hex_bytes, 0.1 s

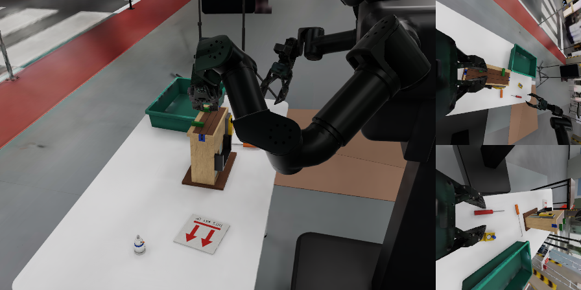R 209 757 1519, -40 70 -59, -85 -4 53, 52. L -36 579 1114, 0 75 66, 100 6 -6, 14. Camera 837, 0 54 84, 100 0 0

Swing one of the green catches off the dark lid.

7BA7F57F48517C47D583B83D8068307907AE85BFFF
